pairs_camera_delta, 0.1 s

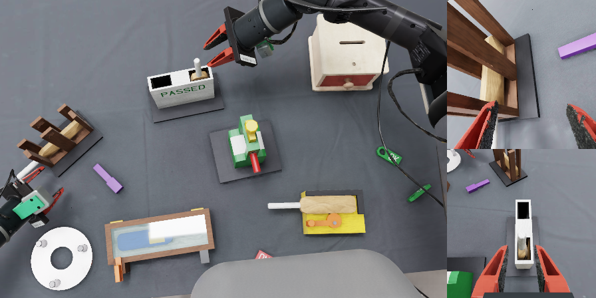R -24 -185 755, -70 29 65, -20 -96 21, 32. L -384 73 855, 36 -57 74, 55 77 33, 56. Camera 921, 0 -22 -98

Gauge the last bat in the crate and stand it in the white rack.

R: position x=+0 y=+0 z=+0 grip=+1 | L: position x=-43 y=+16 z=+4 rotation rx=+2.9 ry=-7.2 rz=-3.0 grip=-1
